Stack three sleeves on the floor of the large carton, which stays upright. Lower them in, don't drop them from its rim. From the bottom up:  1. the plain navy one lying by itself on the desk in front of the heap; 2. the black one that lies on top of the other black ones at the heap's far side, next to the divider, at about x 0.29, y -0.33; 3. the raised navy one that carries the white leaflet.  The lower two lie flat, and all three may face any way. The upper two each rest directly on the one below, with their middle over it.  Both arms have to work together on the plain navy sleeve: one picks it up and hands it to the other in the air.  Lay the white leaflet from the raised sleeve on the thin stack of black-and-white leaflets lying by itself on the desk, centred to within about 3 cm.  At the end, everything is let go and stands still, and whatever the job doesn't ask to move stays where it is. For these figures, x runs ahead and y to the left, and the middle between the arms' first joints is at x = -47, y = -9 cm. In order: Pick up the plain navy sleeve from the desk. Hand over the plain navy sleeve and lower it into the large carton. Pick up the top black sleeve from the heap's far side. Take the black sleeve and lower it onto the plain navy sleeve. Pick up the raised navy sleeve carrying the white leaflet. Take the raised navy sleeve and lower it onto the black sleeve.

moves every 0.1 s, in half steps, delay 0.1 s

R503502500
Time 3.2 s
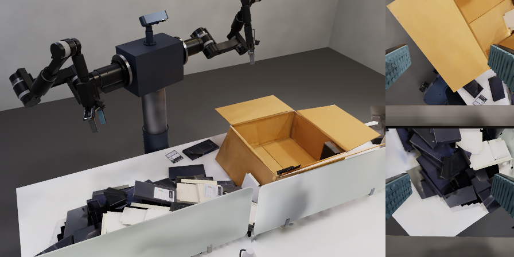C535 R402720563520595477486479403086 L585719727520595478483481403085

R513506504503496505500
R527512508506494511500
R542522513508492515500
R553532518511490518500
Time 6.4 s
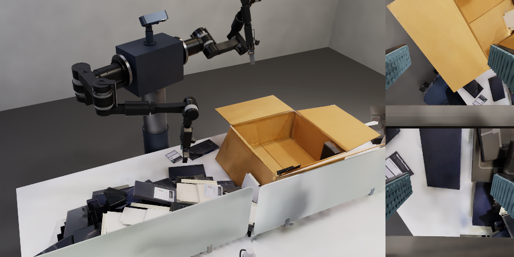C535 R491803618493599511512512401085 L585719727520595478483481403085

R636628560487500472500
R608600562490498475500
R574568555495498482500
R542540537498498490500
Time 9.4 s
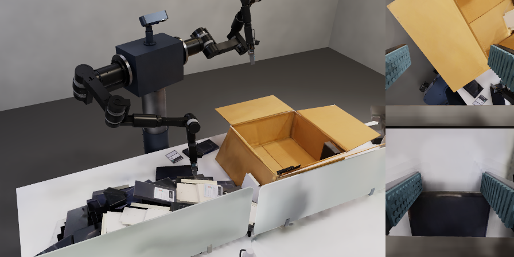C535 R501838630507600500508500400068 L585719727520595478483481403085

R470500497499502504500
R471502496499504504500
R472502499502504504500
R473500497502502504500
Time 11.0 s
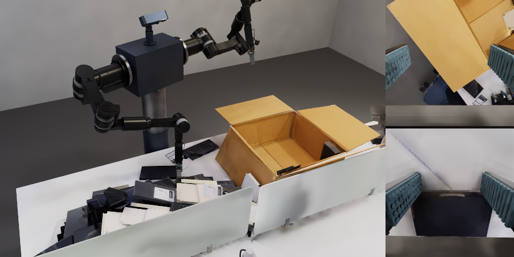C535 R480838629499600499502499400068 L585719727520595478483481403085

R486500501
R486500501
R486500501
R489502501
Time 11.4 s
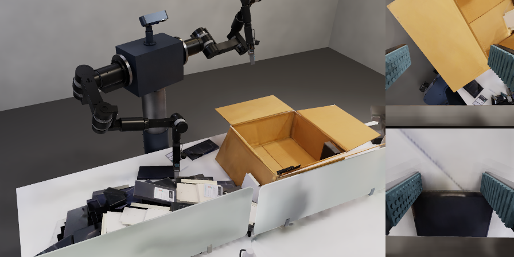C535 R477838629499600500502500400068 L585719727520595478483481403085

R490502499499502501500
R492500500
R493500502
R493500502
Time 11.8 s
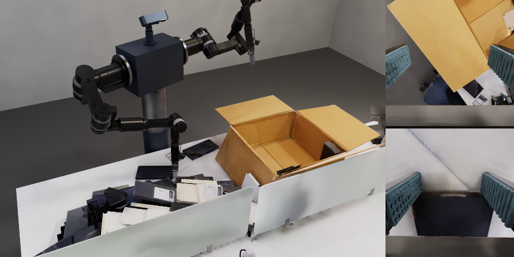C535 R475838630498600499501499400068 L585719727520595478483481403085

R493500499
R493500499
R494500500
R496500502
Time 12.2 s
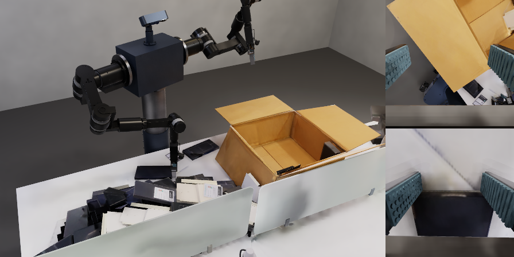C535 R473838630498600499501499400068 L585719727520595478483481403085

R494500500501502501500
R496500499
R496500499
R494500500
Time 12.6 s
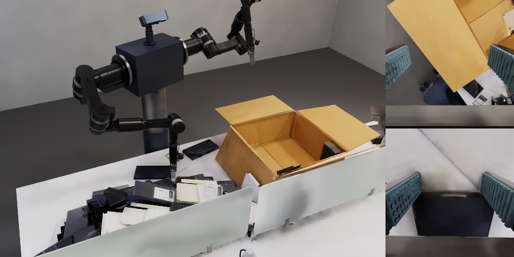C535 R472838630497600500501500400068 L585719727520595478483481403085

R494500500
R494500500
R494500500
R494500500
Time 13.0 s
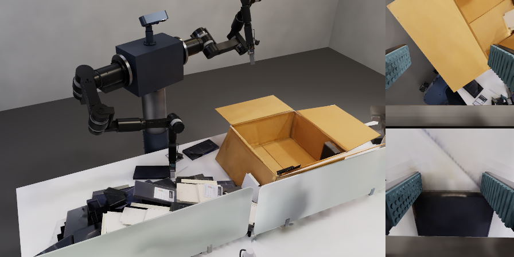C535 R471838630497600500500500400068 L585719727520595478483481403085

hold
hold
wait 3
R500498492
R500496482
